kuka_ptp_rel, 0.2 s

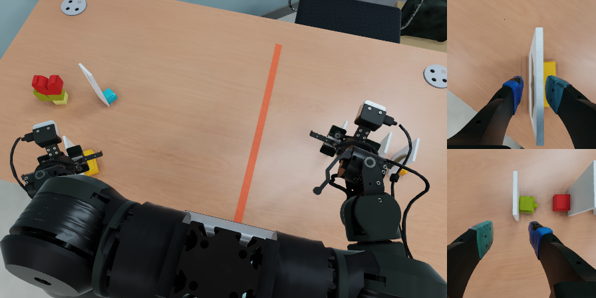R joints 5 24 -14 102 24 -28 -58, 335 -200 154, 63 -9 -77, -19 -98 -4, 32. L joints 17 -8 -47 89 -14 -12 42, 178 417 86, 51 39 -77, 56 -83 -5, 20. Camera -9 -5 797, 38 9 -92, 23 -97 0

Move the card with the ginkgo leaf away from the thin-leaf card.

R: GRIP(33.7)
L: PTP_REL {A1 0.17, A2 0.06, A3 -0.13, A4 0.30, A5 -0.22, A6 -0.04, A7 0.32}
L: GRIP(0.0)
